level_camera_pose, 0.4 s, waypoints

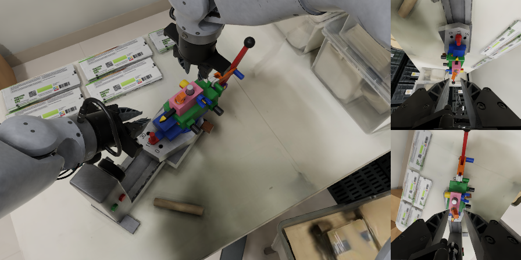R -3 561 419, -5 100 7, 78 8 -62, 29. L -102 572 329, 54 60 59, -73 0 68, 23. Camera 809, 0 89 46, 100 0 0
R499640355495600507578508438029 L474643332554560559427500568023

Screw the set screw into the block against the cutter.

R494642353499600503576503435030 L474642333554559560426500567023
